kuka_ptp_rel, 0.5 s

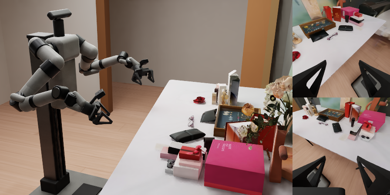R joints 27 44 41 -139 32 46 -47, 487 -293 177, 71 50 -50, 57 -82 0, 89. L joints 37 44 52 -145 38 44 -48, 442 291 177, 71 -50 -49, -57 -82 1, 89. Torso joints 598. Base. Camera 1211 -1595 818, -36 87 -34, 93 38 0

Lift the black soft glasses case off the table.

R: GRIP(89.1)
L: GRIP(88.8)
SET_base({forward 24.2, left 2.8, turn_left 0.00})
